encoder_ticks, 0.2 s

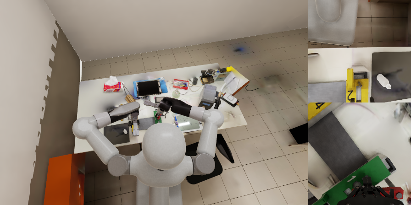R joints 94 20 -102 -87 100 63 -10, 440 21 113, 16 22 -96, 89 -45 5, 0. L joints -109 44 121 -106 -5 -22 -79, 333 212 124, -14 13 -98, -16 97 16, 31. Camera -80 33 1331, 46 1 -89, 0 -100 -1
3117,2276,883,1055,3187,2765,1931,0,806,2547,3421,839,1992,1795,1144,31

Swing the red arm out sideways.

3116,2339,879,976,3205,2758,1895,0,783,2470,3464,802,1921,1860,1162,33
